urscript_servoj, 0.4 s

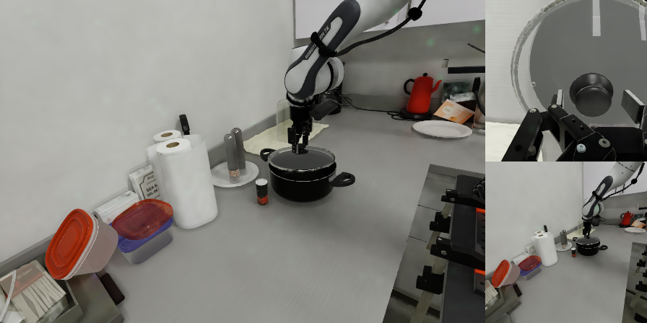R joints -8 38 -6 -102 5 141 -16, 641 -146 151, 0 1 -100, -1 100 1, 77. Camera 250 595 549, 60 -65 -46, -77 -63 -11
servoj([-0.1350, 0.6594, -0.1014, -1.7803, 0.0939, 2.4581, -0.2874])
rq_move(32)

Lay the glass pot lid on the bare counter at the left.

servoj([-0.1352, 0.6604, -0.1009, -1.7773, 0.0942, 2.4585, -0.2874])
rq_move(150)
